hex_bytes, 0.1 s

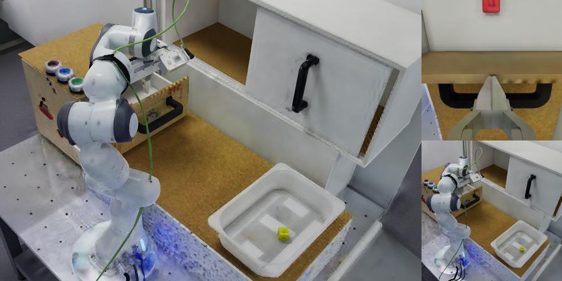R -178 1057 1452, 0 100 -1, 68 1 74, 0. Camera 1300, 4 67 74, 100 -6 0

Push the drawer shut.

76D800805800800800FFF
